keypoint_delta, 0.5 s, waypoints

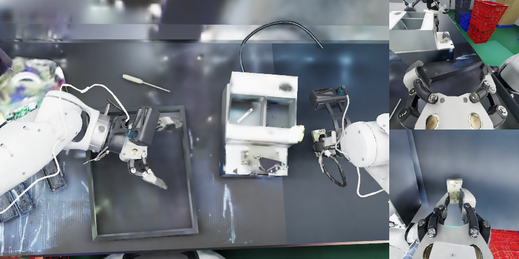R 377 915 158, -3 99 16, 99 0 16, 22. L 35 840 115, 95 19 -25, -24 -7 -97, 120. Camera 958, 8 98 20, 100 -9 0

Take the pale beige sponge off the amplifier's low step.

R501528502507500500495500498 L500500500500499500501500500
